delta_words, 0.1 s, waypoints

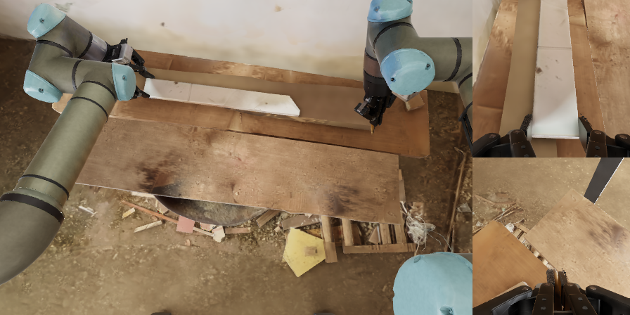R 348 830 323, 21 91 -36, -82 -4 -58, 8. L -256 904 454, 51 86 -6, -12 0 -99, 55. Camera 973, 0 97 26, 100 0 0

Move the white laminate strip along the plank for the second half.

R left 4 up 2 near 2 ccw 1 tipright 1 close 8 L left 7 down 2 away 1 tipaway 0 close 41
